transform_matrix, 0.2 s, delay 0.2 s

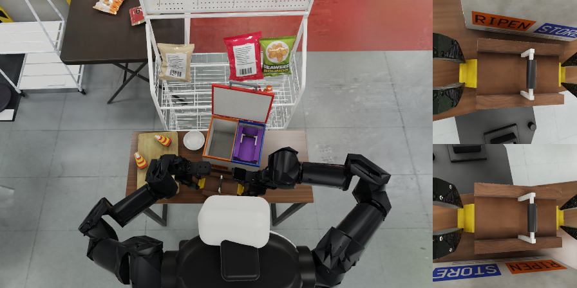R 314 -70 61, 6 32 -95, 98 -19 0, 32. L 353 125 64, -7 -33 -94, -98 19 1, 32. Camera 9 43 1347, 38 0 -93, -3 -100 -1
right matrix: 0.183 0.981 0.064 0.314 0.927 -0.194 0.320 -0.070 0.327 0.001 -0.945 0.061; gripper: 0.032
left matrix: -0.178 -0.982 -0.071 0.353 -0.925 0.191 -0.329 0.125 0.337 0.007 -0.942 0.064; gripper: 0.032

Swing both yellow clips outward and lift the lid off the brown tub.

right matrix: 0.191 0.981 0.034 0.315 0.966 -0.194 0.171 -0.070 0.174 0.000 -0.985 0.065; gripper: 0.000
left matrix: -0.191 -0.981 -0.037 0.354 -0.966 0.195 -0.172 0.125 0.176 0.003 -0.984 0.068; gripper: 0.000
